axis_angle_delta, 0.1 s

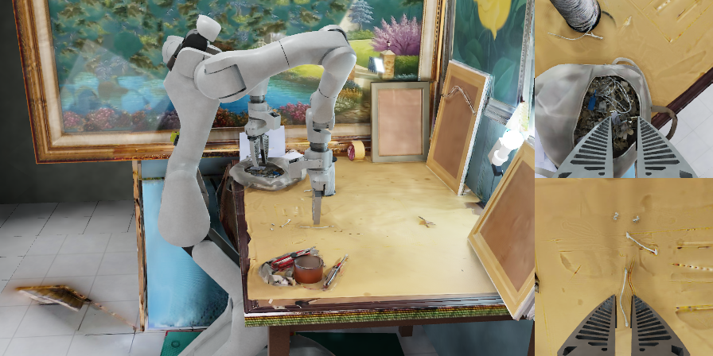R 193 39 34, 0 0 -100, 9 100 0, 25. L 51 443 102, 4 3 -100, -72 -69 -5, 39. Base. Camera -171 -1703 823, 11 93 -34, 99 -12 0

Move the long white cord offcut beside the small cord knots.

right position: 0.2 -0.1 -0.4; rotation: -0.95 0.08 -0.29 0.2; gripper: 2.6
left gripper: 3.9
base: 0.0 0.0 0.0
